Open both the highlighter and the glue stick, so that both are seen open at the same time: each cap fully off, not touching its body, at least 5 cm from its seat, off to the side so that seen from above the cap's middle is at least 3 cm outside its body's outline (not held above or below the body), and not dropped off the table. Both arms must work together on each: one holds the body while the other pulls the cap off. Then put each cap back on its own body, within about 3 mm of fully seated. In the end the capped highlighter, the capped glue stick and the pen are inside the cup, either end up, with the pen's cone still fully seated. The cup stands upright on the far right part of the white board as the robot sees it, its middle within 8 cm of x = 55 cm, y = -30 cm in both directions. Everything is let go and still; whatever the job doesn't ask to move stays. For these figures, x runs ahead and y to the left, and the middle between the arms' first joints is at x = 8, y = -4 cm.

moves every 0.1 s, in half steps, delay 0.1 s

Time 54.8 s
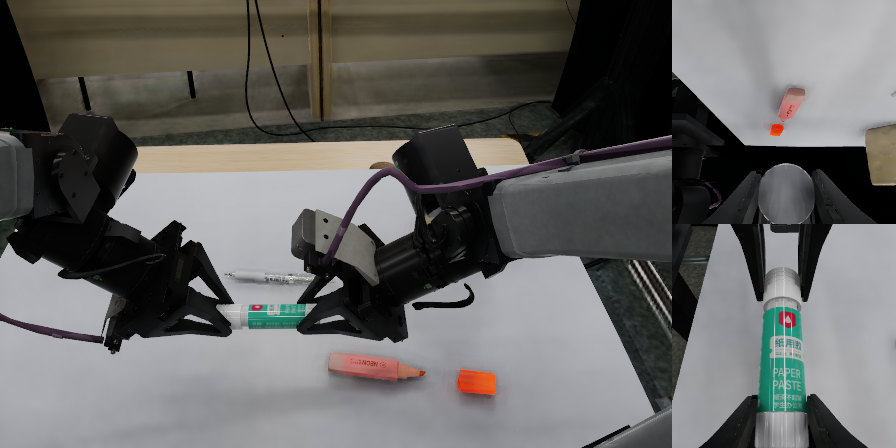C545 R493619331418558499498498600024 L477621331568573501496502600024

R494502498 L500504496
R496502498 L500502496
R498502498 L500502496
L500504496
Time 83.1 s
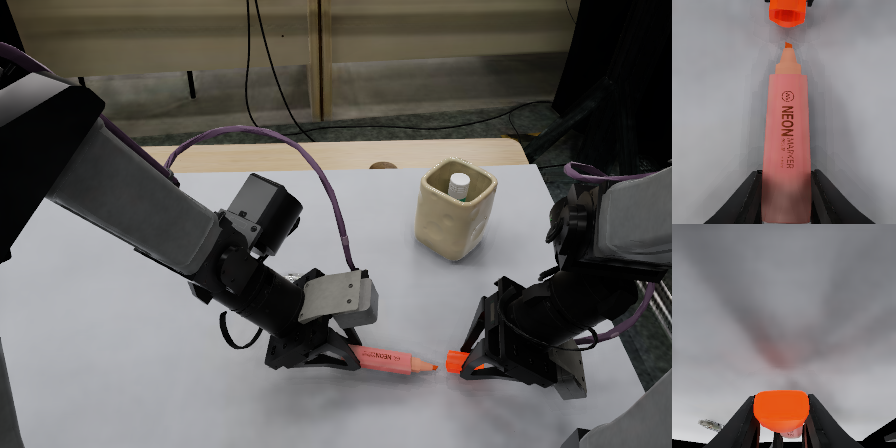C545 R539642331450586508484500401022 L510644334572569490490496401023

R491496490501494516490 L506486496503510484490
R495498488501494514490 L500486498501510486490
R501502490499494510490 L496488498501508486490
R499502490500494508490 L498488496501508488490
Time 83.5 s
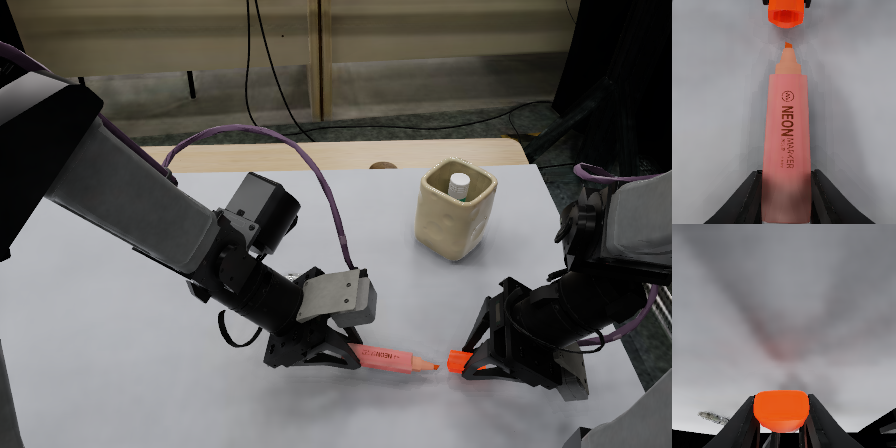C545 R539641330446584508485500401022 L510643334574567488487497401023

R500504492500494506490 L494490498501506490490
R506506494 L492492498500504492490
R506506494 L492494498500504494490
R502506496 L494494498498504494490
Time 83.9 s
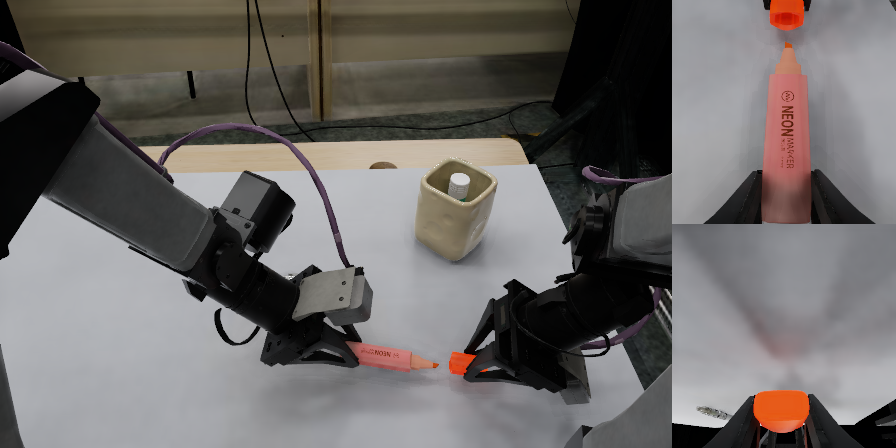C545 R540641330444583508486500401022 L509642334575565488487497401023

R500504496 L496494496498504494490
R500504498 L498492498500502494490
R500504498 L498492498500502494490
R500504498 L498492498500502494490
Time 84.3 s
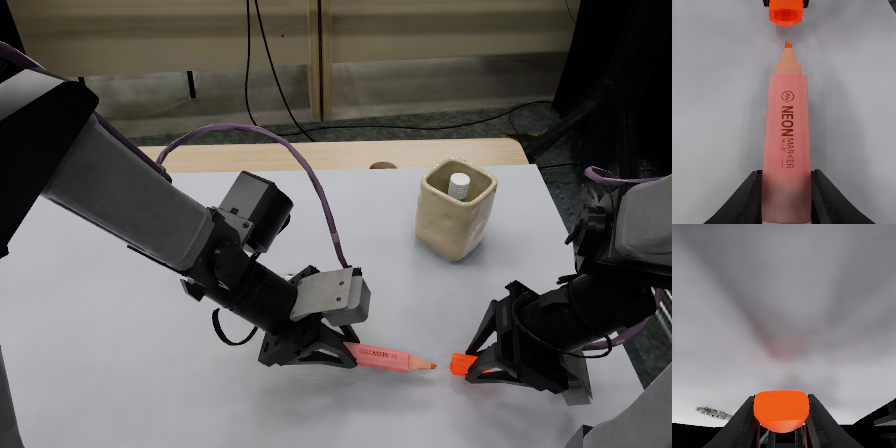C545 R540641330444583508487500401022 L509642334575565487486497401023

R500504496 L498494498
L500496498
hold
hold
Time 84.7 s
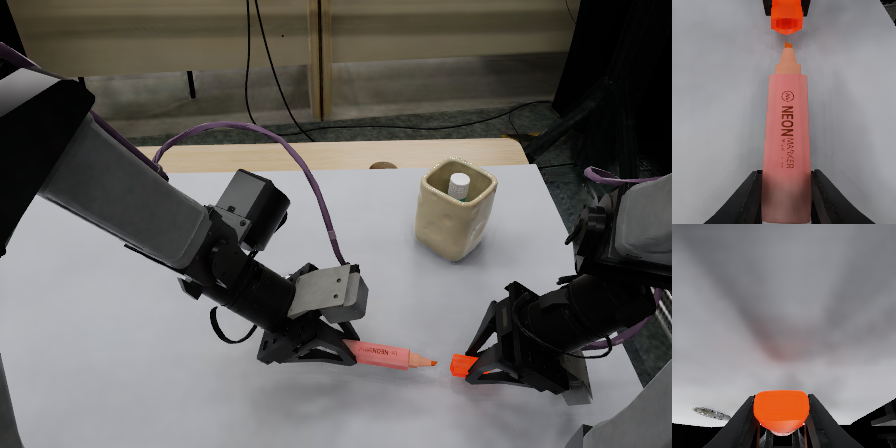C545 R540641329444582507488500401022 L509641334576563487485497401023

hold
hold
L498504498
hold
